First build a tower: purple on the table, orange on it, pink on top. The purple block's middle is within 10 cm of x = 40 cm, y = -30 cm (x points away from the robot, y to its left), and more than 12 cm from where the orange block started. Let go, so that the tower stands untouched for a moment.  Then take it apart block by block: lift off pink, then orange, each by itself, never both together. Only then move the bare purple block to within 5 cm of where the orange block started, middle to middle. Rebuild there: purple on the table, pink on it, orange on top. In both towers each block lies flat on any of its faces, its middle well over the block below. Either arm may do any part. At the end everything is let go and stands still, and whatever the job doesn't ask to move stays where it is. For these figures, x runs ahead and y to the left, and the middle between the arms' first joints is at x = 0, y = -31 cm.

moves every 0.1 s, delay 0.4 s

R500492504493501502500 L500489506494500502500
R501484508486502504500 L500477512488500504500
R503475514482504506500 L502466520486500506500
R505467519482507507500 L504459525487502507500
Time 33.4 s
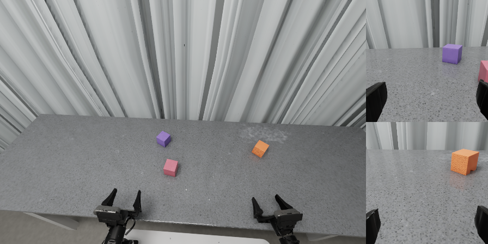C546 R588679313489518598599501511100 L440671317508503600600501492100

R507469526482509507500 L507464530487503507500
R508472530482511506500 L508468532487504507500
R509475534484513505500 L509473535487505507500
R511477536486514503500 L510476536488506506500
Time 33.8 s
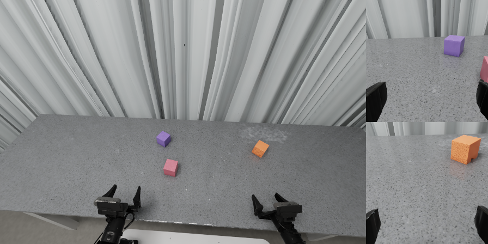C546 R588676316491537592600507507100 L440666322507521598600503492100

R513480538488515501500 L510479538489507505500
R514483538489514500500 L511481539491507504500
R514486538490515499500 L512484539492508503500
R514487538491515498500 L512486539492508503500
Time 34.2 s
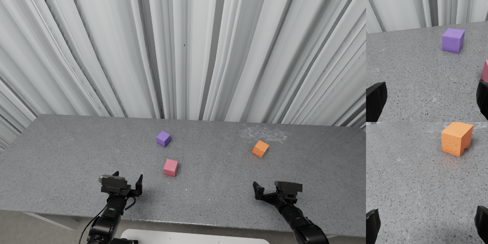C546 R590670326499556583599515492100 L443659332509539592599509486100

R515489537493516497500 L512489538493508502500
R516490536494516496500 L513489538494508501500
R517491536496516495500 L513492537494508501500
R518492535496516495500 L514493537495508500500
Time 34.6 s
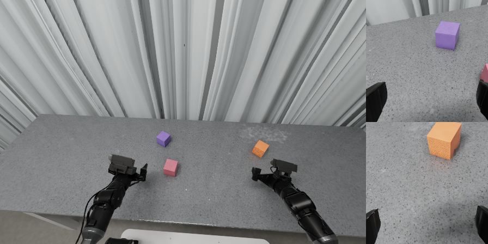C546 R593669339509569572596514474100 L447659345514553584597510477100

R518492534497516494500 L514494535495508500500
R519492532498517493500 L515495534496508499500
R520492531500517492500 L515496533496509498500
R521492530501518491500 L515496533497509498500
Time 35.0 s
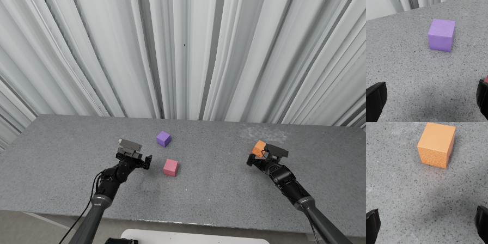C546 R594672353520575563591510459100 L450661358520562576594509468100

R521492529502518490500 L516496531497509498500
R522491527502518490500 L516496530498509497500
R521483514503514491500 L513490518500507497500
R520475502504509492500 L513488515501507496500
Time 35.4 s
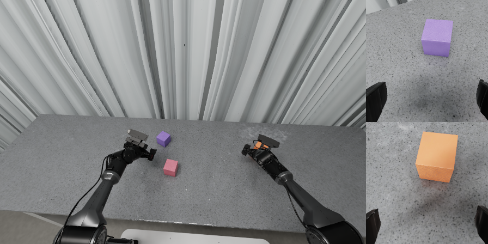C546 R596678366531577555584505446100 L454667371525569568591506460100

R519469494504506493500 L513486514501507496500
R518466492504505493500 L513486514501507496500
R518466492504505493500 L512482507502505496500
R518467491504505493500 L511480505503504496500
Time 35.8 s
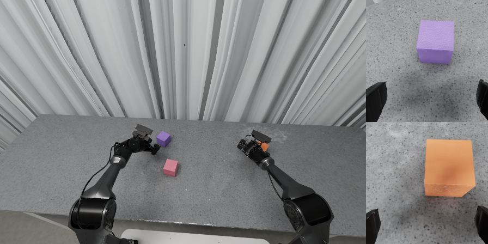C546 R597684375540577550577501437100 L457673380530573561588503453100

R516472491503505494500 L511478504503504496500
R511480492502504496500 L512477504503505496500
R507490495500502498500 L512476503503505496500
R503497497 L511476502503505496500
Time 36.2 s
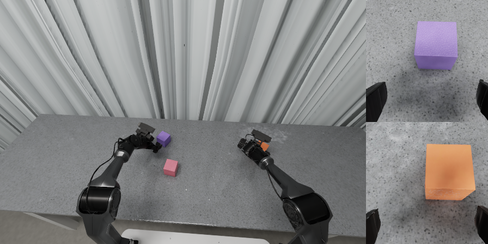C546 R598681375542575551577500436100 L458678385533575558587501450100

L511475502504504496500
L511474501504504496500
L510473501504504495500
L510471499504503495500
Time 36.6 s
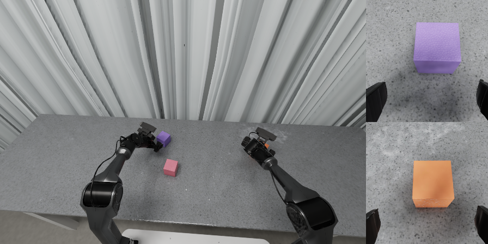C546 R601676374546573551575499433100 L459680388534576556585500448100

L509469497504503496500
L509468496504503496500
L509467495504503496500
L509468494504502496500
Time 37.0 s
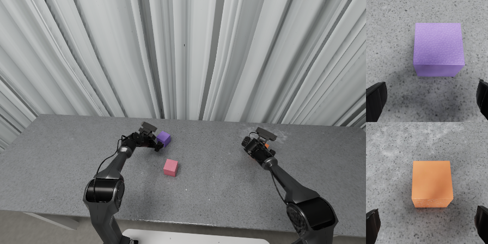C546 R601676374546573551575499434100 L460682390536576554584499446100

L508468494505502496500
L507471495505502497500
L505477497504501498500
L503488499
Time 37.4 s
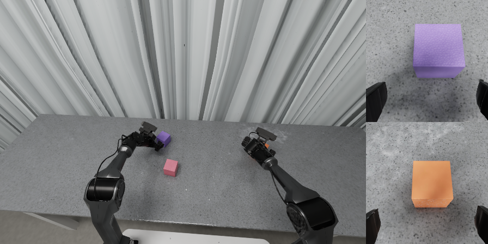C546 R601676373546573551575498434100 L460682390536576554584498445100

L502496499
hold
hold
hold
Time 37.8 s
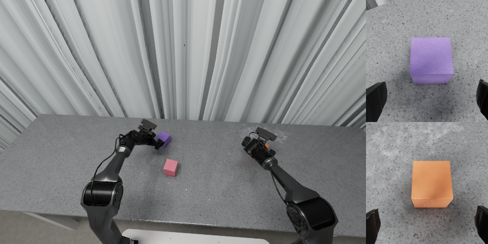C546 R601676373546573550575498434100 L462674389539573557583499444100

R509506508 L507507510
R519512516 L514513520
R524518523 L518520528
R524522526500500500500 L517526531
R518525524 L513530527
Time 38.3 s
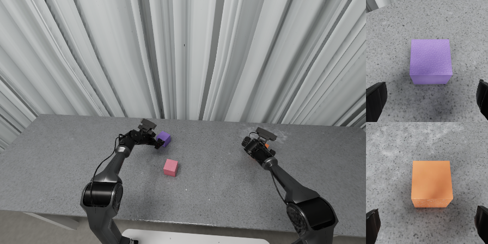C546 R602676374547573550574498433100 L462674389539572557583498445100

R515527522 L510532524
R509524518502498500494 L506529518501499501494
R506522514502499500494 L505524514502499501494
R502514508502499500460 L502512510502500501460
